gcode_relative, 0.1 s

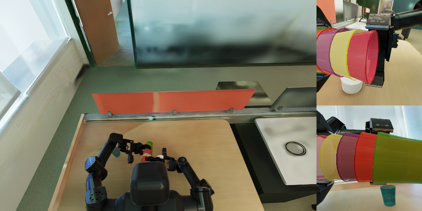R 357 53 211, 9 99 11, -10 12 -99, 80. L 451 24 196, -3 -89 -46, -13 46 -88, 76. Camera -94 -27 1415, 64 -3 -77, -4 -100 1

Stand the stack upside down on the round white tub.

T1 G91 G1 X0.0 Y0.3 Z0.0 A0.0 B0.0 C0.0 S63.2
T2 G91 G1 X0.0 Y0.0 Z0.0 A0.0 B0.0 C0.0 S63.4
